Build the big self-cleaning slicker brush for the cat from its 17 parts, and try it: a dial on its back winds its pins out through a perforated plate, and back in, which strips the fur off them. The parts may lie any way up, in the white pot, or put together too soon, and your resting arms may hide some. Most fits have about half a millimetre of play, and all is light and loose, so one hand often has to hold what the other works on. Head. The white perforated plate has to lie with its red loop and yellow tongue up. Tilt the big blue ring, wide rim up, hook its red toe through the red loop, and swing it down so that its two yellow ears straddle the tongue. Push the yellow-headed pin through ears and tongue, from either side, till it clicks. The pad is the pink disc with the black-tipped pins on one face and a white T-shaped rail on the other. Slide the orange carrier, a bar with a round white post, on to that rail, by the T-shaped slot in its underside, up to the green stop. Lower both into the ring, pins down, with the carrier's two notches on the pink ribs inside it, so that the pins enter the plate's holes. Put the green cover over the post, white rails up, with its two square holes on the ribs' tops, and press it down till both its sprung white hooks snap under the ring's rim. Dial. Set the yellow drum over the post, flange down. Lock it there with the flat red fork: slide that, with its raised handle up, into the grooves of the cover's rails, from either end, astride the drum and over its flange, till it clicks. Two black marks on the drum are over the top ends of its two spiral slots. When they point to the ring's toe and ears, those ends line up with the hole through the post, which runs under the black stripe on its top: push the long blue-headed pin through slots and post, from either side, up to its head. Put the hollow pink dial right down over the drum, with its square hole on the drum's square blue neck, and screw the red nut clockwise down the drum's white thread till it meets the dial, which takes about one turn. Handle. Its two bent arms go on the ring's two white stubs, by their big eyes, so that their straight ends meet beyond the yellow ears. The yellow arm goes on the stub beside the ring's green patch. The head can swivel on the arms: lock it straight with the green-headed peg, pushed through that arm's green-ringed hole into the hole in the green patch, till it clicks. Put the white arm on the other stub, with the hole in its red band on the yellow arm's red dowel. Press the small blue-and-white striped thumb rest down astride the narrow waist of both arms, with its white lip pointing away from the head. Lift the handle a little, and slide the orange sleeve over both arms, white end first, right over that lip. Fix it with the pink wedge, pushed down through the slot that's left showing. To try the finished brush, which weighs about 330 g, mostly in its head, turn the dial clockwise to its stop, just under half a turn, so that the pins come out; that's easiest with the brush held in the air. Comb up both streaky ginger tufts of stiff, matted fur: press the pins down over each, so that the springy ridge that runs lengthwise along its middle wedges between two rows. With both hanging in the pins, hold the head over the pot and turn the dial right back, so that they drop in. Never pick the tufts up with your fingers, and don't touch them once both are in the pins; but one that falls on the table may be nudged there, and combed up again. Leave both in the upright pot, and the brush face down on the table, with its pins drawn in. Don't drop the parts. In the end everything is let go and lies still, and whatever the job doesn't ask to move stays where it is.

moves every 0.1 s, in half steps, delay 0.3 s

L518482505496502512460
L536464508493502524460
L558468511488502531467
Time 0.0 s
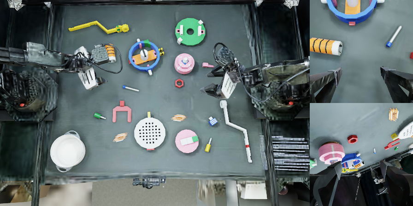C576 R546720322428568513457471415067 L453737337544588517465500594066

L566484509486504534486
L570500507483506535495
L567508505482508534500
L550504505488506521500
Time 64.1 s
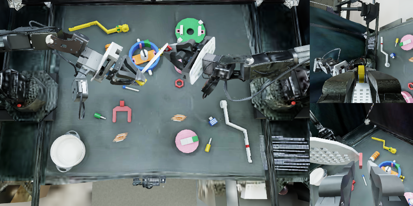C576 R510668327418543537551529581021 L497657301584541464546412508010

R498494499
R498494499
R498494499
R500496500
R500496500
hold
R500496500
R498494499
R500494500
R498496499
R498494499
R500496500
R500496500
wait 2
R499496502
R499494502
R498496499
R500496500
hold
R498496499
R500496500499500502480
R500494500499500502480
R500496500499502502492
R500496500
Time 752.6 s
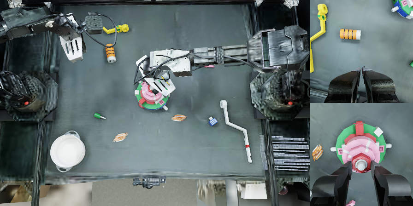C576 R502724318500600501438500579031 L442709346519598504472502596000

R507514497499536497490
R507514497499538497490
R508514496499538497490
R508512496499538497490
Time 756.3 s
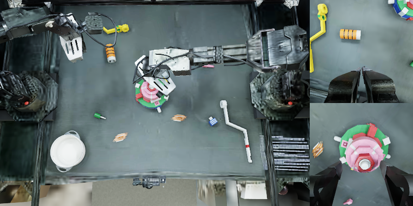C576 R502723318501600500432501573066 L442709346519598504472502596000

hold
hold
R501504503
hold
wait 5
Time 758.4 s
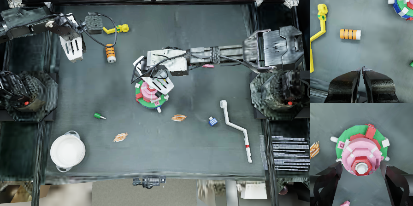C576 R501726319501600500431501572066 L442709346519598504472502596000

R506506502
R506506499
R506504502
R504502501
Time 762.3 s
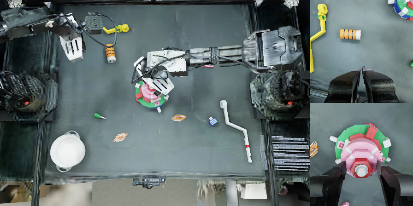C576 R501727319502600501428501570051 L442709346519598504472502596000

R498500499500458500490
R500500500500458500490
R497500501500456500490
R498498499500456500490
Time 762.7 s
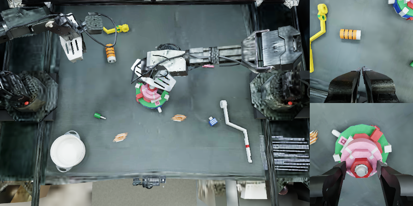C576 R502727319501600501412501548051 L442709346519598504472502596000

R498498496500456500490
R498500496501458498490
R497500493500458500490
R497498491500456500490
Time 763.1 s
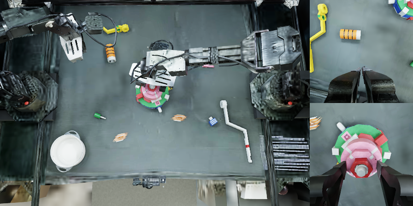C576 R501727320501600501402501522051 L442709346519598504472502596000

R498502489500454500490
R497500491500454500490
R496498485500454500490
R496500485500454500490
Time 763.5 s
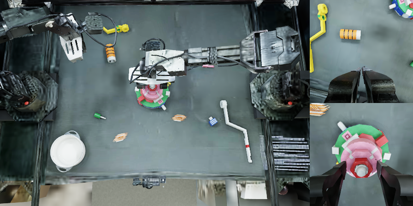C576 R501727320501600502400501496051 L442709346519598504472502596000

R496500481500454500490
R496500481499454502490
R496500481499452502490
R498500479500452500490
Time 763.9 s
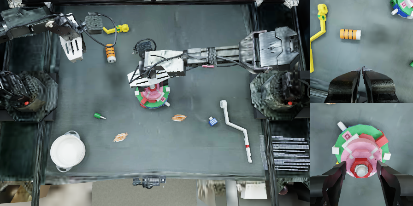C576 R501727320500600502405501469051 L442709346519598504472502596000

R496498481500452500490
R498498479500454500490
R496500481499454502490
R495500479499454502490
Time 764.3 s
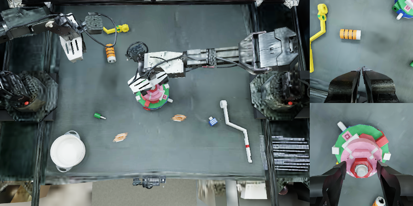C576 R500727319500600502417501444051 L442709346519598504472502596000

R495500482499470502490
R496498485499484502490
R497498486499494502490
R496498485
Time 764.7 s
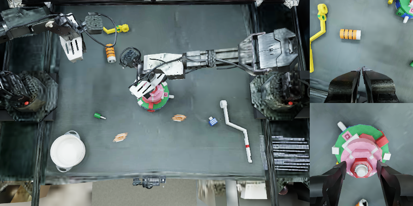C576 R500727318499600502434501425051 L442709346519598504472502596000

R497500486
R497500486
R496500488
R497498486
R497500486
R497500486
R496500485
R496500485
R496500485
R496500488
R497498486
R497498486
R496500488
R497498486
R497498486
R497498486
R497498486
R496500488
R498500489
R496500488
R498498489
R498496492500482500490
R500494493498466499490
R499494494498474499490
R498494496500490500490
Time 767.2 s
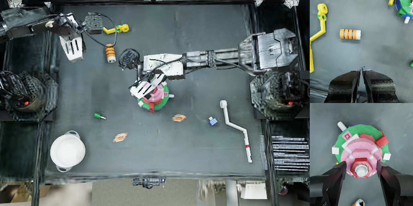C576 R500727317499600502437501422052 L442709346519598504472502596000

R497494498
R497494498
R497494498
R497494498
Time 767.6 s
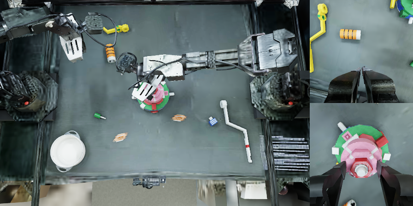C576 R500727317500600501446501416052 L442709346519598504472502596000

R494494498
R496494499
R497494498
R497496498
R497496498
R497496498
R497496498
R497494498
R497494501
R497492498
R496494499
R497494498
R497494498
R497496498
R497496498
R497494498
R497494498
R497494498
R497494498
R496492499499500502517
R497494498499500502517
R497496498499500502515
R497496501
R497494501
R497494501
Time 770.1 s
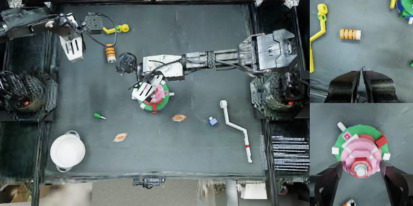C576 R500727317500600501446501416066 L442709346519598504472502596000

hold
R497496501
R497496501
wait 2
R500476500 L503504502497484498526
R500452500 L507508507494468498526
R499434497 L511508512489458498519
R502422497499504502500 L511508515488456499500
R520438499497518508500 L515504517489456498500
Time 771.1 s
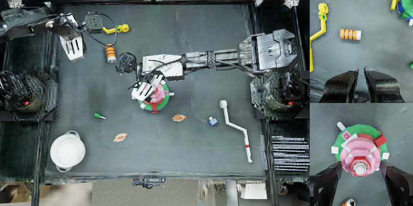C576 R500725317501600501446501416066 L443709347519598504464503593023

R535460502495532511500 L516504519491456496500
R547482506495540514500 L519504518489456495500
R554498510494542513500 L518504520489454495500
R554504513494542513500 L517502521491454496500
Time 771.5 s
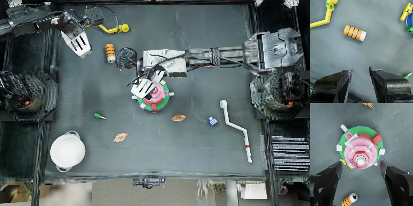C576 R503716315499600499440499420066 L444712348519598502441510580026

R555506516494544513500 L517502521491454496500
R555510516492544512500 L517502521491456496500
R556514514492544512500 L517504521491456496500
R557524515495544511500 L516504523491456496500
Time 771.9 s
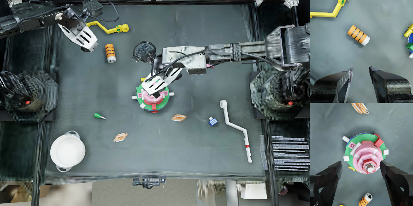C576 R511717316491600497422491438066 L446713351520598500421516559026

R557534515493544510500 L515504520489456498500
R556546514495542511500 L513504524489456498500
R556558514493542510500 L513504524489456498500
R556568514493542510500 L515504525491456496500
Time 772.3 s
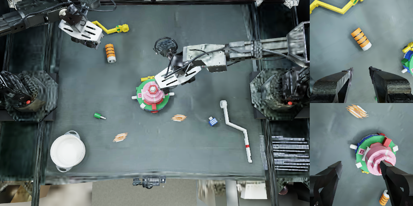C576 R520720317483598496410483460066 L449715354521598499408520534026

R559572514493544510500 L515506525491456499500
R541550511497530505500 L515506525491456499500
R525528510499514502500 L513504526489456498500
R514514507 L512504528491454496500
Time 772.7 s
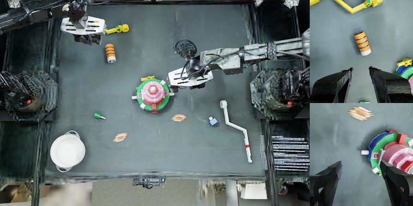C576 R529729318475597497404475484066 L451717357522597498403522507026

R514510507 L511506527489454498500
R513510506 L511506527489456498500
R512510508 L512504528491456499500
R512510508 L510506528491456499500
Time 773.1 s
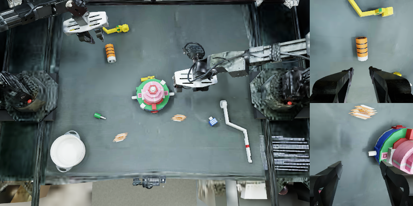C576 R531732318473596498404473489066 L453719360524597497405522478026

R512510508 L510506528489456498500
R513512506 L510506528489456498500
R510508507 L508506530489456498500
R513510506 L508506530491456499500
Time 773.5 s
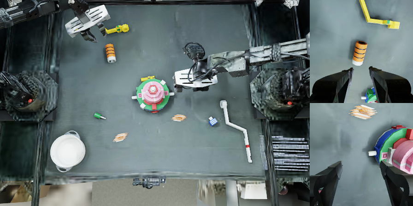C576 R531732318473596498404473489066 L454721364525597496414520452026

R512510508 L508506530488456499500
R512510508 L508506530488456499500
R513510506 L504508529488456499500
R512512508 L504508529490456500500
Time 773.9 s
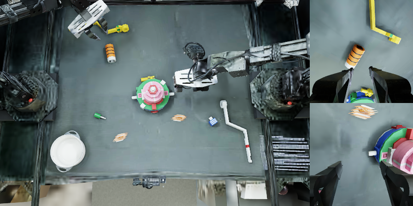C576 R531732318473596498404473489066 L456724368526597496431515430026

R510510507 L504508532491454499500
R512510508 L506508531489456498500
R513510506 L504508529488456499500
R512512508 L503508531488456499500
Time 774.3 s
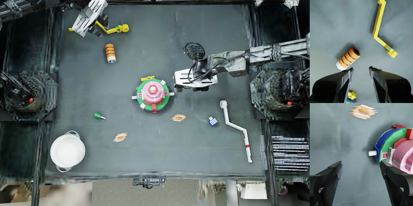C576 R531732318473596498404473489066 L456726373527596496452509413026

R512510508 L503508531488456499500
R512510508 L502508533488456499500
R513510506 L500508532488454499500
R512510508 L500508532488454499500
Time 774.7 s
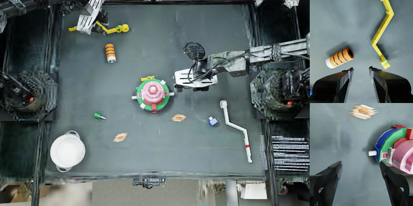C576 R531732318473596498404473489066 L457729378528596495477502403026

R511510505 L501508530488456499500
R510510507 L498510530488458499500
R512512508 L498508528490462500500
R512510508 L498502523493470500500
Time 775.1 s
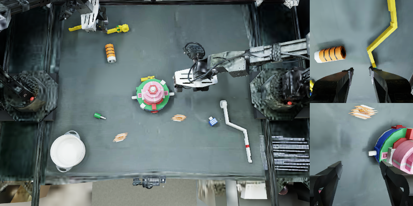C576 R531732318473596498404473489066 L457732382529596495505493400026

R511510505 L501502516496480499500
R513510506 L502504511497486498500
R512510508 L503502509499490497500
R510510507 L502504508498490499500
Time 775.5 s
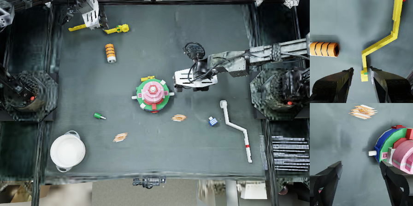C576 R531732318473596498404473489066 L456735386529596495523488403026

R510510507 L503506507498490499500
R510510507 L503506507498490499500
R512510508 L501500506498494499500
R512510508 L499496502
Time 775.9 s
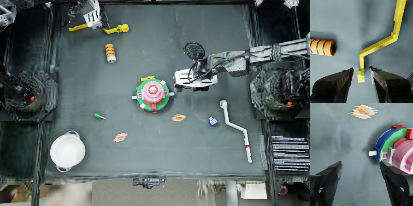C576 R531732318473596498404473489066 L457736387530595496527487405026

R513512506 L499494502
R512510508 L501492503
R512512508 L499492502
R513510506 L501492503
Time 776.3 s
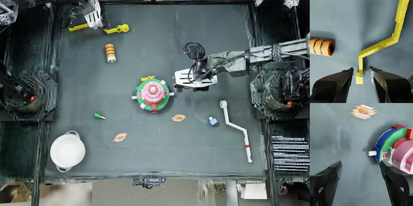C576 R531732318473596498404473489066 L457737387530595496529487405026

R512512508 L501492503
R512510508 L501492503
R512512508 L501492503
R513510506 L501492503
R513512506 L501492503
R513512506 L498492503
R512510508 L499496502
R513512506 L501494503
R513512506 L502494501
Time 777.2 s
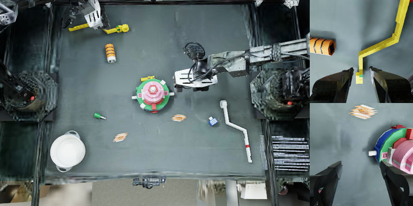C576 R531732318473596498404473489066 L457737387530595495530486406026

R512510508 L501496503
R513510506 L502494501
R513512506 L501494503
R513510506 L500494500
R513512506 L500494500
R513510506 L501496503
R512510508 L501496503
R512512508 L500494500
R512512508 L500494500
R513510506 L500494500
R512514508501504496460 L504504501
R510518510499504494460 L507514500
R509520511501504496460 L508524498
R508524510499504494467 L508532496
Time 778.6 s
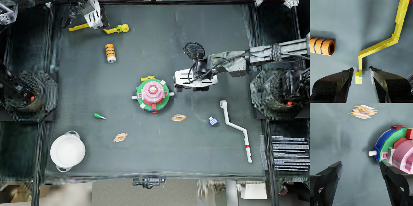C576 R531732318473596498404473490054 L457737387530595496530486406026

R508526513499504494479 L506534492
R508528513499504494495 L508532488500504500500
R506534512501504496500 L507530486
R503542509502504494500 L505528482
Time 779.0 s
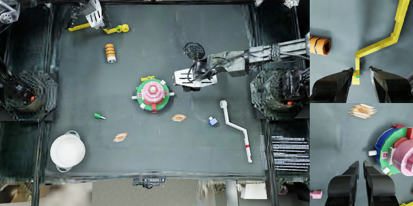C576 R530733319473596498404473491000 L458740389531595497532487406026

R502548508501504496500 L505528482
R503554507499504494500 L505526482
R505542506 L504522481498504503500
R508540506499502494500 L501518481498506503500
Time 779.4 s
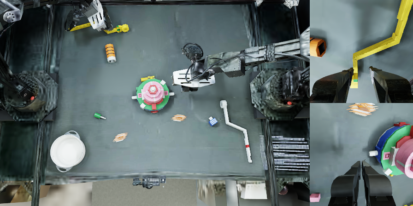C576 R529737320473596499404473491000 L459743390532595498532488406026

R508540503 L501518481498506503500
R507538505 L501518481498506503500
R507534505 L499518480498506503500
R504528505 L499518480498506503500
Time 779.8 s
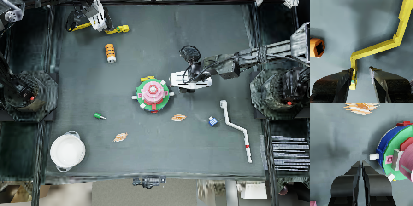C576 R527741320473596499404473492000 L460743390532595499532488406026

R505526503 L499518477497506505500
R505522503 L499518480498506503500
R501518506 L499518480498506503500
R499520504 L500518478496504502500
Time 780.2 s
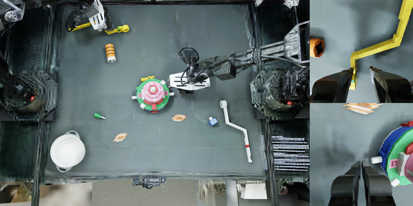C576 R527745320474597499404474493000 L460743390532595499532488406026

R499520504 L499518480495506504500
R501518503 L498520479497506505500
R503514502 L499518480498506503500
R505512503 L499516480498506503500
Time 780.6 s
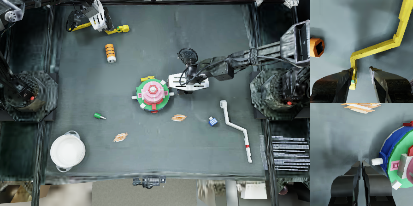C576 R526746320474597499404474493000 L460743390533595499533488406026

R505510503 L498518482498504503500
R506510502 L499518480498506503500
R508510503 L499518480498506503500
R508510503 L499518480498506503500
R508510503 L498518479497506505500
R508510503 L499518480497506505500
R507510505 L499518480498506503500
R508510503 L499518480498506503500
R506508502 L498518482497506505500
R506508502 L498518482498506503500
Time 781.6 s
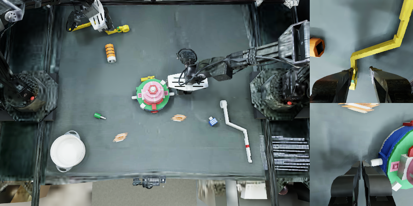C576 R526747320475597499404475493000 L460744390533595499532488406026

R505506503 L499518480497506505500
R503506502 L499518480498506503500
R503506502 L499518480498506503500
R506506502 L496518481497504505500
R506506502 L496518481497506505500
R503504502 L498516482498506503500
R506506502 L499518480498506503500
R506506502 L499518480495504504500
R503504502 L496518481497504505500
R503504502 L498518482498504503500
R503504502 L498516482498506503500
R503504502 L498518482498506503500
R503504502 L498506479497504505500
R506506502 L496492481495504504500
R504504501 L495490479498506503500
R504504501 L494490484499506502500
R503504502 L492492487
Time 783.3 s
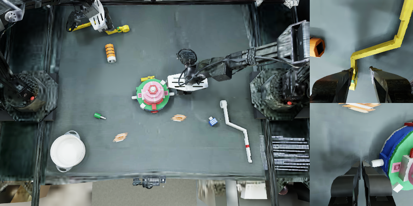C576 R526747320475597499403475493000 L460744389532595498532487406026

R503504502 L490496483499506502500
R504504501 L491500484
L492500487
R503502502 L494502488
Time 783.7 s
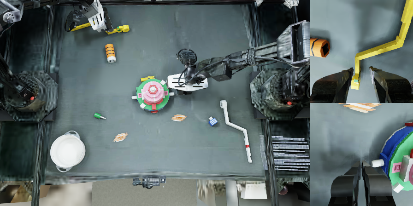C576 R526747320475597499403475493000 L459742388531595497531487406026

R504504501 L495500489
L495500489
R503502502 L495500489
R503502502 L497502491
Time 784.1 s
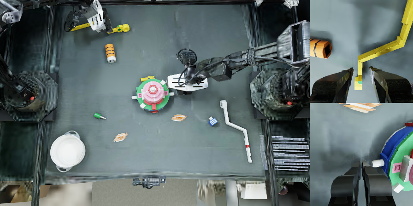C576 R526747320475597499403475493000 L459742387531595496531486406026

L496502492
R504502501 L495502489
R504502501 L497502491
L495502489
L495500489
L495500489
R504502501 L496502492
R503502502 L494502491
L497502491
L496502492
R503502502 L496502492
L496502492
L494502491
L495502489
L498500492
L497500493
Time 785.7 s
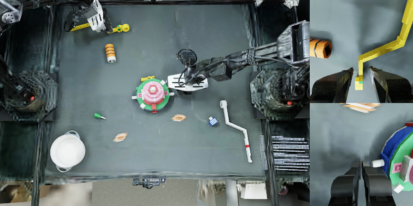C576 R526748320475597499403475493000 L459742387531595496530486406026

L499498494
L497500493
L499500494
L498500496
L499504494499500502511
L500508493499500502511
L502514489499502502506
L504516488
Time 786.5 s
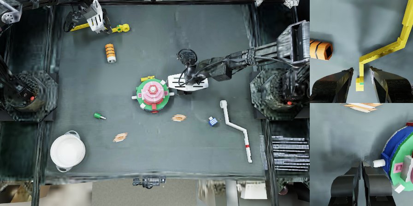C576 R527748320475597499403475493000 L458742387531595496530486406031

L504516488
L505522486
L506522487
L507520490
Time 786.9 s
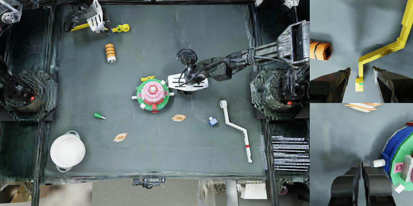C576 R527748320475597499403475493000 L458743387531595497530487406037

L507520490
L508520491
L508520491
L507518493
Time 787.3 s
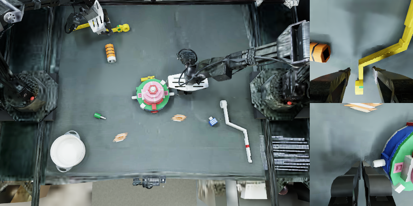C576 R527748320475597499403475493000 L459745387531595497530487406037

L508518496
L509514494
L508510496
L507508493
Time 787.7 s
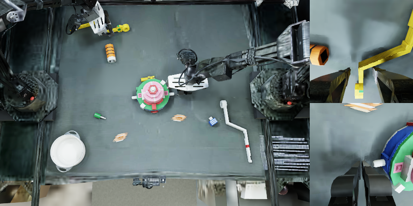C576 R527748320475597499403475493000 L459747386530595496530487406037

L506506495
L506506495
L506506495
L506506495
L508504496
L506506495
L506506495
L507506493
L508504496
L506506495
L506506495
L506506495
L506506495
L506506495
L506506495
L506506495
L505506496
L506506495
L506506495
L506506495
L506504499
L507502497
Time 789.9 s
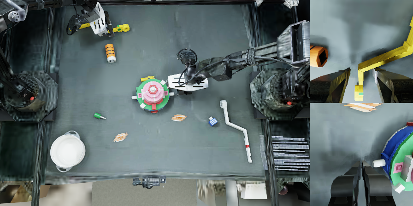C576 R527748320475597499403475493000 L460748386530595496530486406037

L500500500
hold
hold
hold
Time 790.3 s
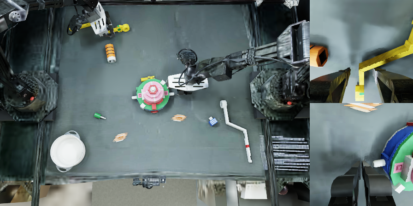C576 R527748320475597499403475493000 L460748386530595496530486405037

L500502500500500500463
L500502500500500500463
L499500502500498500477
L500500500500500500495
L499500502500498500495
L499498502500498500495
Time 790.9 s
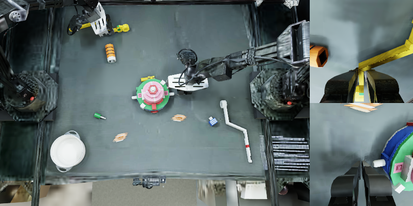C576 R527748320475597499403475493000 L460748386530595495529486405006

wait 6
L500462500
L500426500
L513422485504516498495
L523442470507532497495
L530470457508544498495
L533482452508548498495
